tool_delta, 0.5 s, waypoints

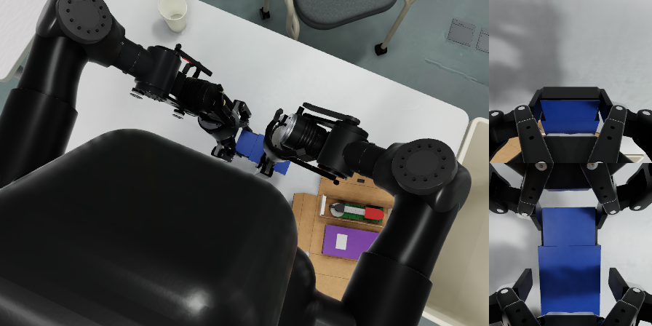R 53 923 183, -20 98 8, 40 0 92, 87. L -4 937 207, 36 92 -15, 39 0 92, 65. Camera 1047, 0 99 16, 100 0 0

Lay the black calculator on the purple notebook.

R500499512500500500501 L500500500500500500485
